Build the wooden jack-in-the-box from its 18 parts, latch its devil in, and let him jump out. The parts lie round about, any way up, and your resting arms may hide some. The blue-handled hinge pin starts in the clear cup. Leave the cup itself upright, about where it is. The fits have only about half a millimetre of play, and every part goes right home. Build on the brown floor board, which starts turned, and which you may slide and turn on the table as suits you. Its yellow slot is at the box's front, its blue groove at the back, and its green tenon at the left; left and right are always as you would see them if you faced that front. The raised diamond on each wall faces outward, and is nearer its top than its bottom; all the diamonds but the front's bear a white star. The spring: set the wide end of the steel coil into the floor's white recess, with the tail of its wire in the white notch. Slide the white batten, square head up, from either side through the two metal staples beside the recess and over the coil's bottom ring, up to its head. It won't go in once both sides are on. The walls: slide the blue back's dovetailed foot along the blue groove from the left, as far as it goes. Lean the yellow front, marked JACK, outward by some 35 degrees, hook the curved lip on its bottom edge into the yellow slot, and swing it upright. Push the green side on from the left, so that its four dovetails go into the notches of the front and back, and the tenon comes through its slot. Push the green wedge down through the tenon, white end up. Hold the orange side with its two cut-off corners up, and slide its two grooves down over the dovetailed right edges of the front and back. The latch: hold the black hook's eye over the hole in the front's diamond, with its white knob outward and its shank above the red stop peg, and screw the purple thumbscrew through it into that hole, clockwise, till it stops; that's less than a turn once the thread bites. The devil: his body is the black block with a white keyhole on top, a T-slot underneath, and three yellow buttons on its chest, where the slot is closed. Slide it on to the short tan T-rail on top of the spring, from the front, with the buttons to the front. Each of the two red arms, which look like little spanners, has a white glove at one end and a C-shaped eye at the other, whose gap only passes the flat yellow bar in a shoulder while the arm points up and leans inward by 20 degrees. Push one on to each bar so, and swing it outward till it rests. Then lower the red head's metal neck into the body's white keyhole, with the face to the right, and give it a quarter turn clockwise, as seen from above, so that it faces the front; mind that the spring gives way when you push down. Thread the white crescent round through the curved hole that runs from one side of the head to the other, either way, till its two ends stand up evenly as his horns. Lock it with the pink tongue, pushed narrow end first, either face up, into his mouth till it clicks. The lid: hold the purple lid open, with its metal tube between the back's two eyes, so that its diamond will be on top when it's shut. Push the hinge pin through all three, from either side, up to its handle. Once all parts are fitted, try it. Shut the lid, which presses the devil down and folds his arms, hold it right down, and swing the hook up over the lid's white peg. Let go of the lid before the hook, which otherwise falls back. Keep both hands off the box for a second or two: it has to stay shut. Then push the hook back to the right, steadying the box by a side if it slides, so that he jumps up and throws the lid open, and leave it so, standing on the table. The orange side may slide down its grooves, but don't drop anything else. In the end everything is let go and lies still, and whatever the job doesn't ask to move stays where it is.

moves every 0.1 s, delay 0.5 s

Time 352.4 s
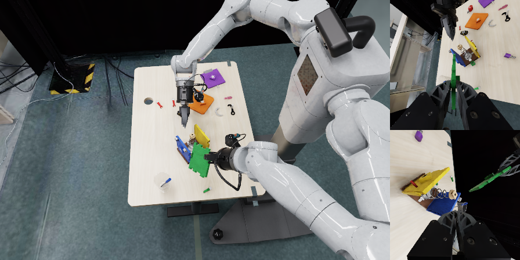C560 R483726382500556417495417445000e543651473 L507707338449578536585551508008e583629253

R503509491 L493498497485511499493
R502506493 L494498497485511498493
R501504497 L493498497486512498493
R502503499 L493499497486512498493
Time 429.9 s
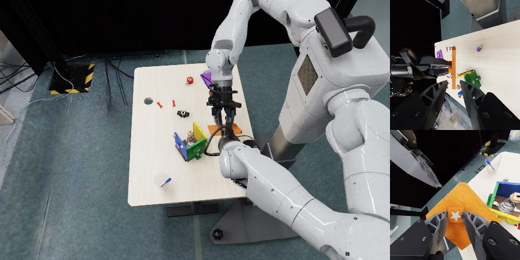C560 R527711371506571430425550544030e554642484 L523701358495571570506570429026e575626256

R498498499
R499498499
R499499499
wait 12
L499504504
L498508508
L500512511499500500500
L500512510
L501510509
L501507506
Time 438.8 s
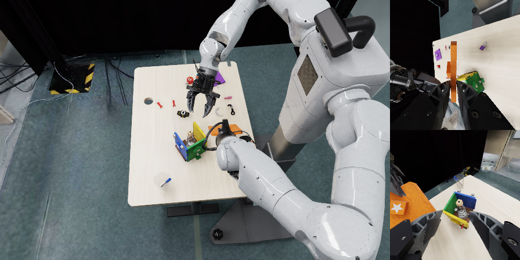C560 R499717392472566430416518551059e564640490 L521709366494572569506570429010e564626260

R514518504500504515500 L477476513488495496491
R514518503501504515500 L470484515486494495491
R511514501500502508500 L479492511491496498491
R511514501500502507500 L478496511492496499491
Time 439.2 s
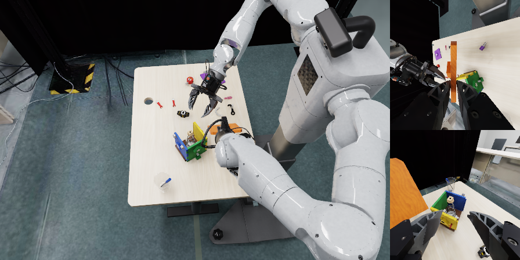C560 R499722397450556434418495557059e570641492 L520705366495574567509567426010e563624262

R507512503500504513500 L474501513489494495491
R511514501500502509500 L475499514491495497491
R511515501501502509500 L474499513490495498491
R508513503500504513500 L472501515488493496491
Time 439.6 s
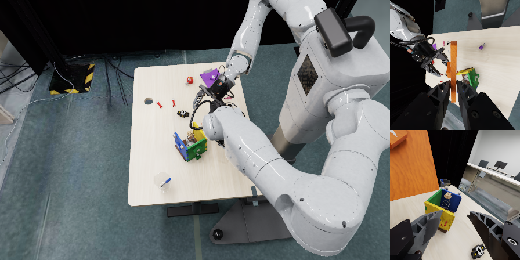C560 R502727399435543438425477562059e570645491 L512697371496584554520553418010e552614272

R511514500500502508500 L475499514491494498491
R511515501501502508500 L475500513491494498491
R508512503500504513500 L472502514488493497491
R510513500500502510500 L476501514491495498491
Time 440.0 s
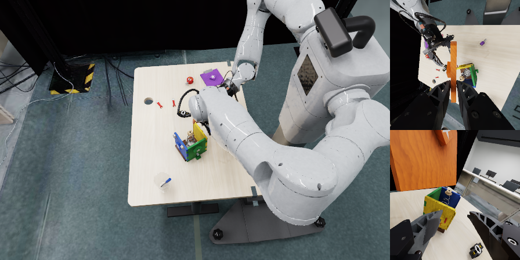C560 R503730400426531441433464565059e567650489 L503697376497591541529540413010e542610284

R510514500500502509500 L475505513490493498491
R508512502500503511500 L473509513488492498491
R508511499500502507500 L481508511492495499491
R505507499500501504500 L487514504494495499491
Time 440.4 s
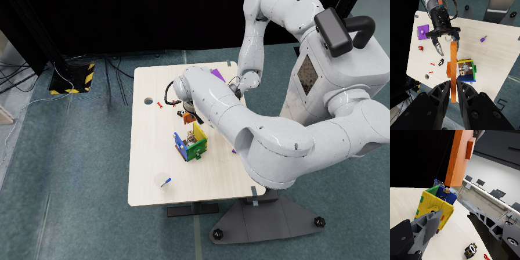C560 R505733402418518446445453569059e565658485 L493697382498596526538525411010e535608300

R503504499500501504500 L490519501493495499491
R503504499500501503500 L493520503493496498491
R503503499 L494515501495497499491
R502502499 L497513499497498500491
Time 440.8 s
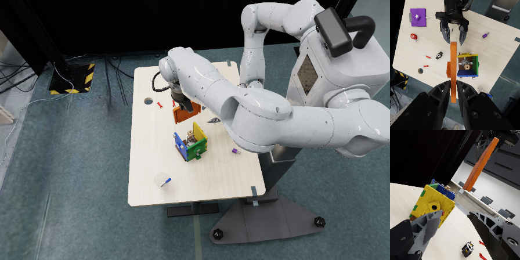C560 R508737403414505449455445571059e563667480 L484699388499599512546511412010e530611318

Re509503502 L499511496
Re511503502 L500510497498499499491
R501501502 L500508497
L501508497
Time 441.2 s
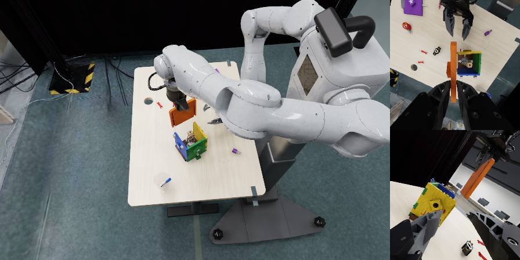C560 R509738403413501451459443572059e564671477 L480705389500600504552503414010e528615328

L500507497
L500505497499499500491
L501504496
Re507502502 L502504495
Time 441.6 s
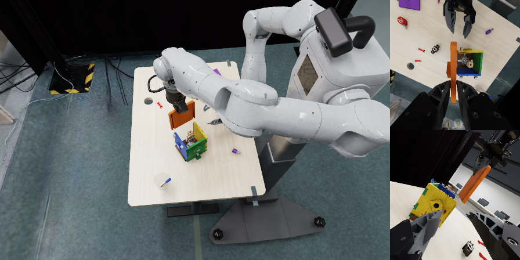C560 R509738403413500451459443572059e566672478 L479708389500600501553501415010e528618330

Re508502502 L502504495
L501502496e501496502
L500501498e501496503
L499500497
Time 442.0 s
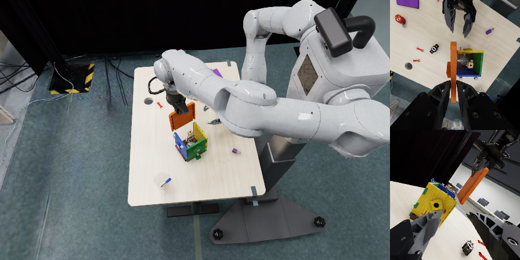C560 R509739403413500451459443572059e566672478 L479710389500600501554501416010e528619331

L500501498
L500501498
hold
hold
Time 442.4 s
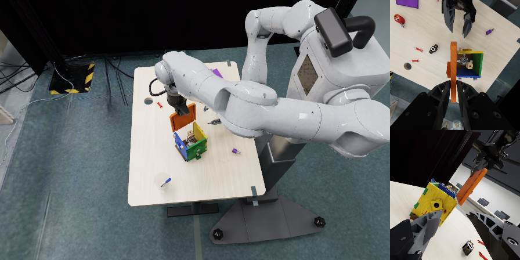C560 R509739403413501451459443572059e568672478 L480711388500600501554501416010e528618330

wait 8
L501500499499500500491
L502501498
hold
hold
hold
hold
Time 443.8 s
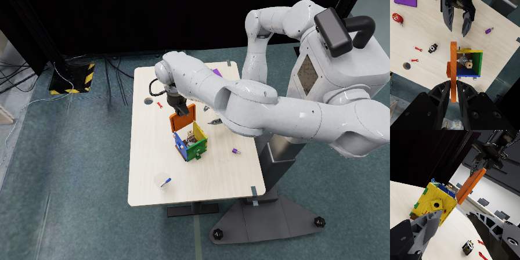C560 R509739403413501451459443571059e568672478 L480711387500600500554500416010e528618331

L500501499
L500502500
L500503500
L500504500
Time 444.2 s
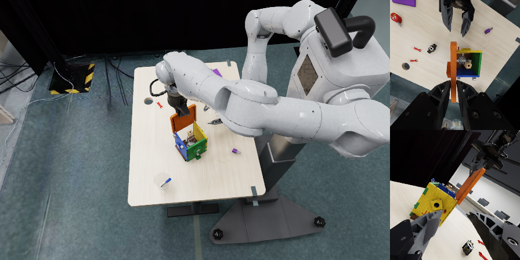C560 R509739403413501451459443571059e568672478 L481711387500600499554500416010e528618330

L500504500
L500504500
L501504501
L501504501
L501504501
L501504500
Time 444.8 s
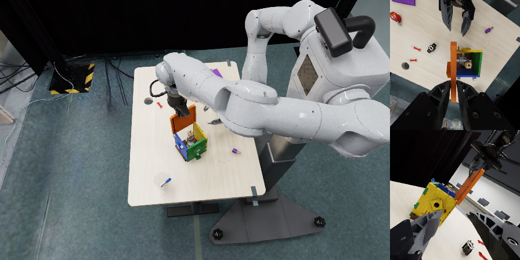C560 R509739403413501451459443571059e568672478 L480712387500600499554500416010e528618330

L501505501
L501506501
L501505501
L500505501
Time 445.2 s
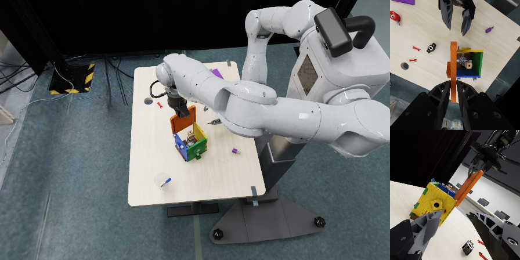C560 R509739403413501451459443571059e568672478 L480713387500600499554500416010e528619331

L500506501
L501506501
L501506501
L501506501
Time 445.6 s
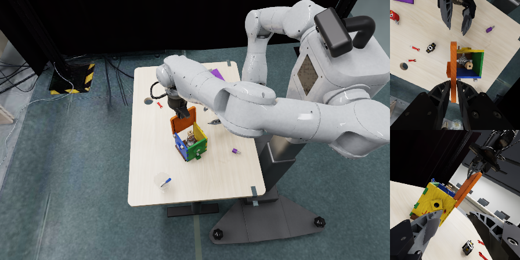C560 R509739403413501451459443571059e568672478 L480715387500600499554500416010e528620331

L501506501
L500503501
hold
hold
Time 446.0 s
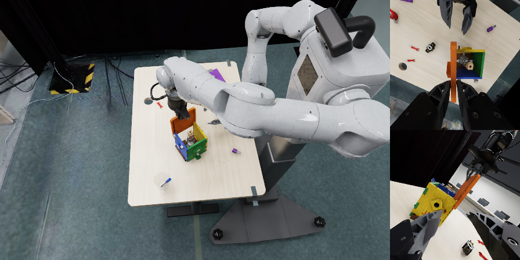C560 R509739403413501451459443571059e568672478 L480717387500600499554500416010e528621331

hold
hold
L501509501
L501516500
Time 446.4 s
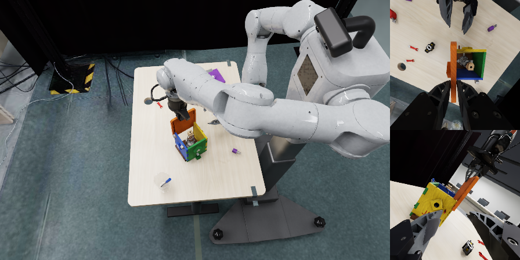C560 R509739403413501451459443571059e568672478 L480718387500600499554500416010e527622332

L501520500
L501519500
L501520501
L500520501
L501520500
L501520500
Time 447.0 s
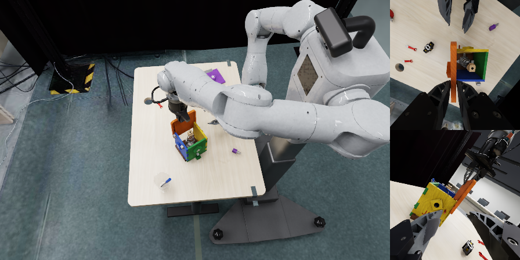C560 R509739403413501451459443571059e568672478 L480722387500600499554500416010e527624332

L501518500
L500516500
L500513501e501515502
L501510501e501514501
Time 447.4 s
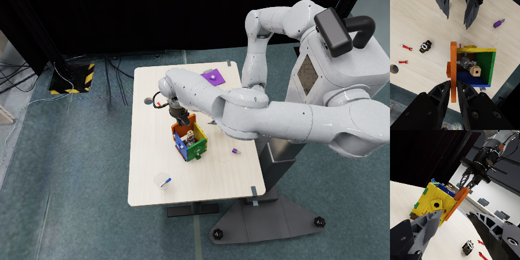C560 R509739403413501451459443571059e568672478 L480730387500600499554499416010e527629334

L501508501
L500506500
L500506500
L501506501
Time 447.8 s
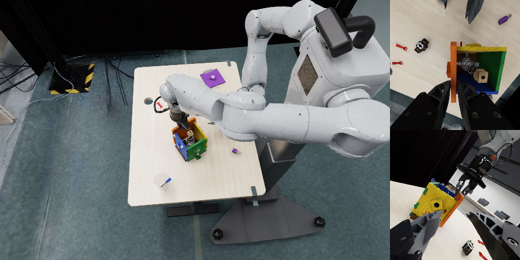C560 R509739403413501451459443571059e568672478 L480737387500600499554499416010e527633335

L501504501
L501503501
L500504501
L500504501
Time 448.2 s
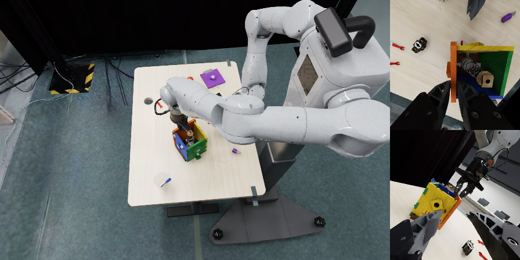C560 R509739403413501451459443571059e568672478 L480740387500600499554499416010e527637335

hold
hold
hold
hold
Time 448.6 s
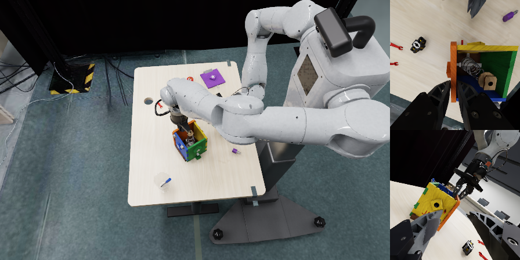C560 R509739403413501451459443571059e568672478 L480741387500600499554499416010e528638336

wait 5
L501500500499500500514
L501500500499500500508
L500500500500500500505
L499500498
L499500498
L500500498
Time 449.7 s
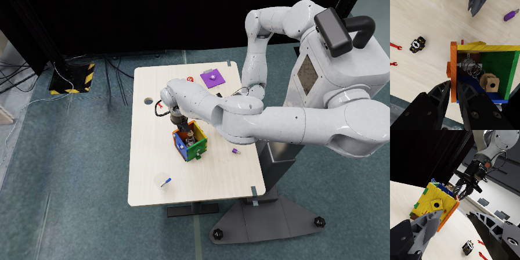C560 R509739403413501451459443571059e568672478 L480742387500600499554499416011e528639336

L500500498
L500500498
L499499497
L499499498
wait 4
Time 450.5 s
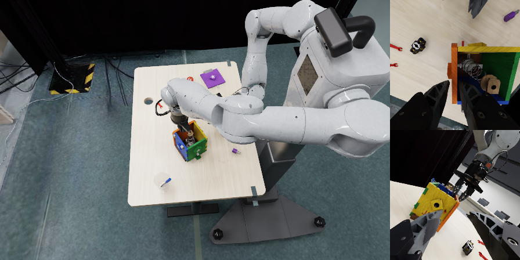C560 R509739403413501451459443571059e568672478 L481742387500600499554499416018e528639336

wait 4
R501501501502500499467 L500497500
R503502502503500497467 L500493500
R506503506506501492479 L501484500500501499500
R509504508508501489500 L501478499
R511502509509501488500 L504470498500505499500
R511503509509501487500 L509466496499508499500
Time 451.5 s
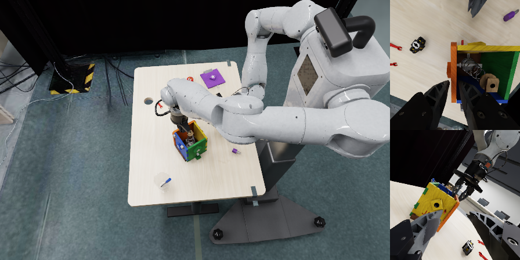C560 R509739403413501451459443571053e568671479 L481742387500600499554499416018e528638336

R508501506506500491500 L507475498499506499500
R508501506506500492500 L514481495499510498500
R510504509509501488500 L523481490499515497500
R507501507506501491500 L518484491499511498500e500486483
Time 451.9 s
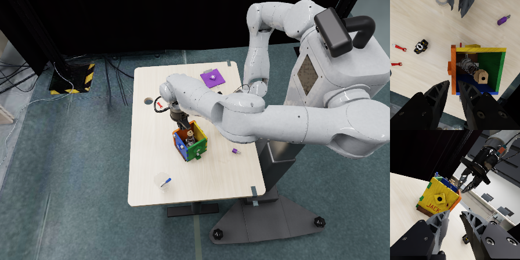C560 R512741405414516452453441566027e570666483 L481735387501600499552498415018e527634334

R506500505506500492500 L522493490499511497500e500491483
R509504507508500490500 L531499488500514496500
R507501506506501492500 L527500489500512497500
R507501506506501491500 L526500488499512497500
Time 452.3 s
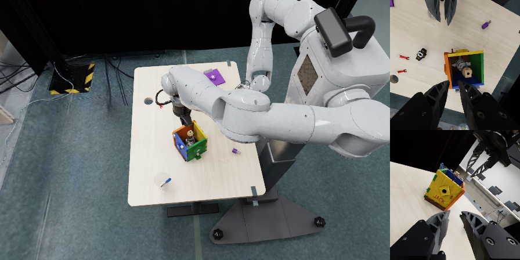C560 R516743409417535456444442559027e572659487 L486725385503600497541496409018e527625330

R509502507508500489500 L531500486499514496500
R505499506507500492500 L527500487500512497500
R505500506506501492500 L527500487500512497500
R508502507508501490500 L532501485500514496500
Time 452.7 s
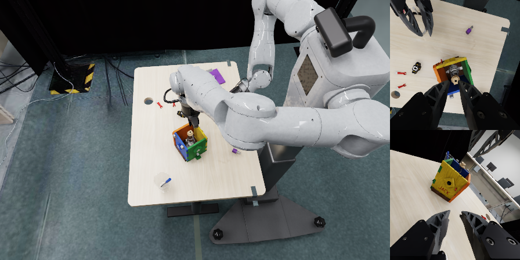C560 R519744412423550461437445554027e573653490 L496722381507600495524494403018e527620323

R506500506506500492500 L528501488500512496500
R505500505506500492500 L528500487500512496500
R507502508508501489500 L531500486500514496500
R505500504506500492500 L528501487500512496500
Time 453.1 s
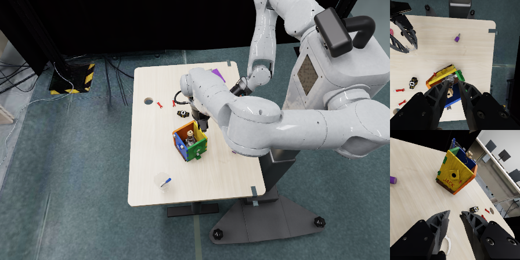C560 R523746415431565467429449549027e575649491 L507721376510599493506493400018e528617318

R504500505506500492500 L528502488500512496500
R509503508508500489500 L531502486501514495500
R504500505506500492500 L527502488501511496500
R505500505507500491500 L522512489500510496500
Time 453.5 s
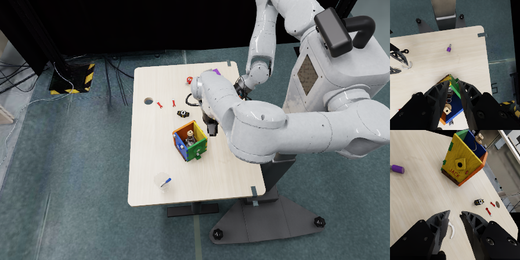C560 R527748418441577476422455544027e575646492 L518721371513599491487493401018e529615313

R508502506509500489500 L523522490501512496500
R504500502505500493500 L519520492500508496500
R504500501504500493500 L514523494500506496500
R507502505507500490500 L509530496501506497500
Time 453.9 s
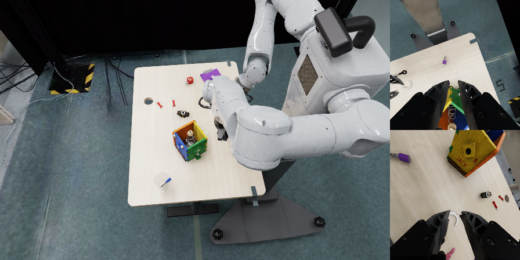C560 R530749421453587484416462540027e574645492 L529722366517598489469495405018e530614309

R504501504506500492500 L511532496500506497500
R506502505507500490500 L508525497500504497500
R510504508509500487500 L507521498500503498500
R501501505506498493500 L504513498
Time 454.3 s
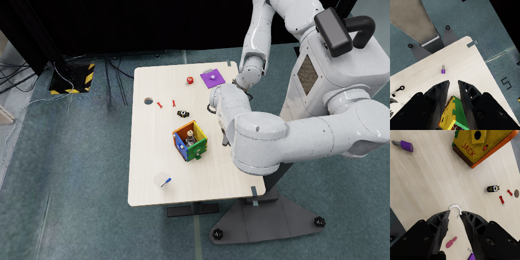C560 R534750424465594494412470537027e572647491 L536729363519597487457497410018e529618308

R497499507507498495500 L504505499
R505502508508500491500
R501501507507498493500
R500500507506499494500
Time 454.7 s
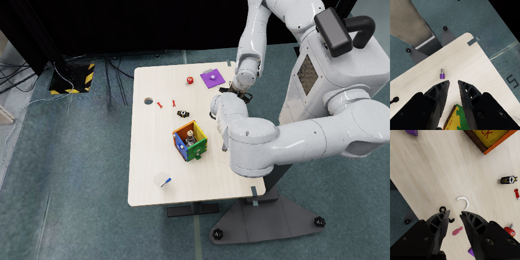C560 R539752427482598504408482535027e566647489 L538739362521597487450499413018e528625309

R503501506505499494500
R501501504504499495500
R503501504504499495500
R502501504504499496500e483490486
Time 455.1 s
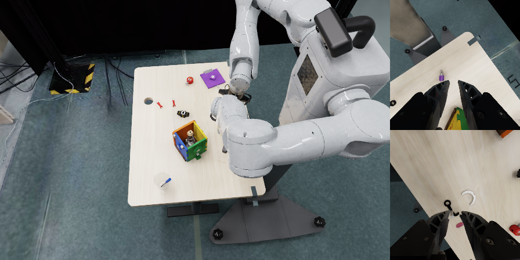C560 R541752430494599513406490534027e553643483 L539741362522597486449499414018e528627310

R503501504503499496500e483490486
R502501504503499496500
R501500503503500498500
Re491494491
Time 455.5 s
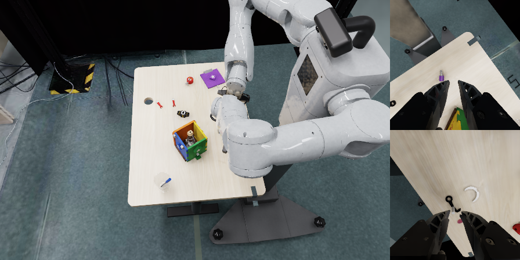C560 R543753431503598519406496533027e545640479 L539742362522597486449499414018e528627310

Re493493493
hold
hold
hold
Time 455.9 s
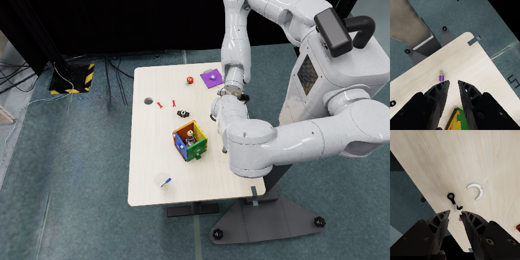C560 R544753433508597523405500532027e540637474 L539742362522597486449499414018e528627310

hold
hold
hold
hold
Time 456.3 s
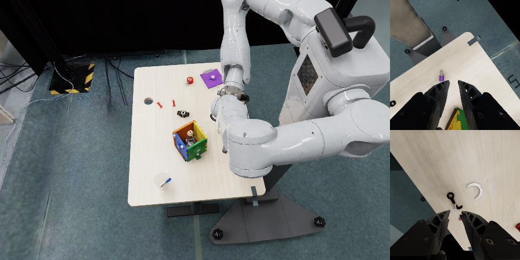C560 R544753433508597524405500532027e538636472 L539742362522597486449499414018e528627310

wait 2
R501507502
R501513503
R502518505e488501485
R502518505e484499481
R501514507
R501510504
R501509503e490498486
R501508502e489496484
R499506504
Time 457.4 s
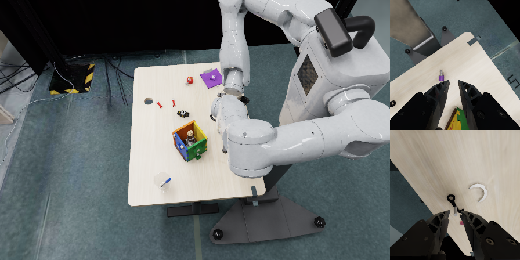C560 R545759433508597523406500533027e535637469 L539742362522597486449499414018e528627310

R500505503
R500505502
R500505502e494498490
R501505502e493498488
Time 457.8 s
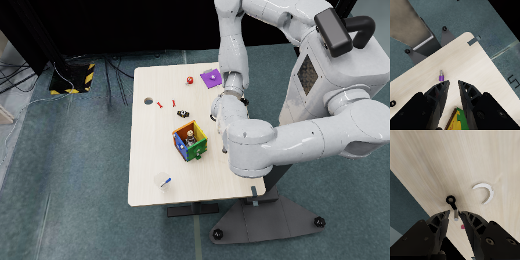C560 R545763435509597524406500533027e532637464 L539742362522597486449499414018e528627310

R500504503
R500503501
R500502500500500500473
R500501500500500500473
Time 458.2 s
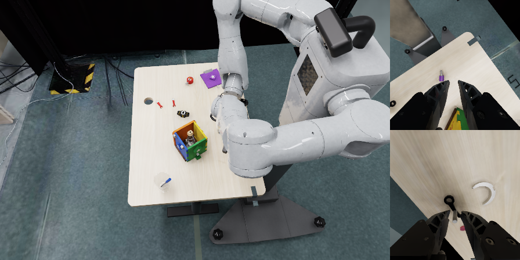C560 R545765435508597524406500533027e530637462 L539742362522597486449499414018e528627310

R500500500500500500487
R500500500500500500492
R500500500500500500492
R500500500500500500492
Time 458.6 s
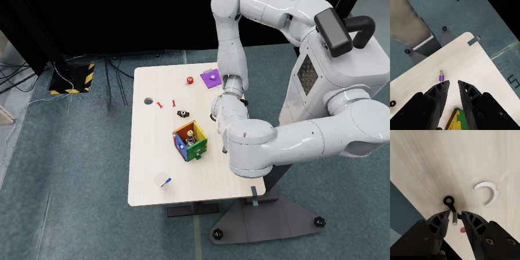C560 R545766436508597524405500532020e528637459 L539742362522597486449499414018e528627310

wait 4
R500497500
R500494500
R499488499499497500492
R499484498499495499492
R498483494498490499492e495480491
R496484490497486499492e493478486
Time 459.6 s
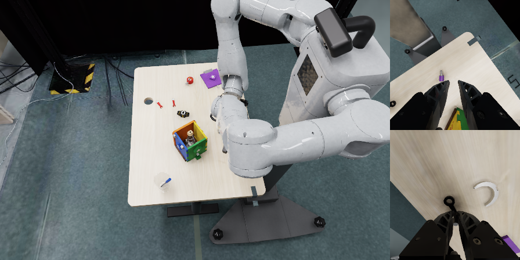C560 R545766436508597524405500532009e528636459 L539742362522597486449499414018e528627310

R496486489496483499492
R496489490496482499492
R497492492497481498492
R497495493497481499492
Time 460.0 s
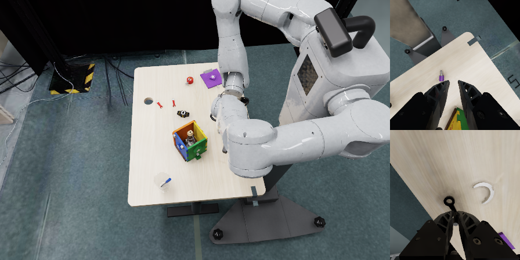C560 R545762435508597523404502527009e528632459 L539742362522597486449499414018e528627310

R498497495497481499492
R500499497497481499492
R499500498497481499492
R500499498497481499492
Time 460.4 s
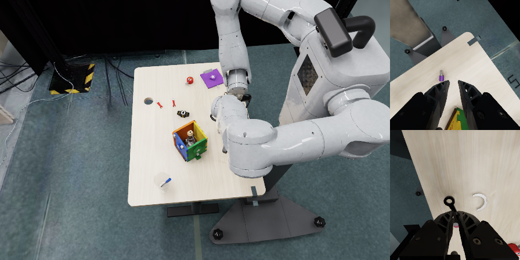C560 R544757431505598519400505503009e526626454 L539742362522597486449499414018e528627310

R499499497498481500492
R500499497498482500492
R500500497498481500492
R500500498498481500492
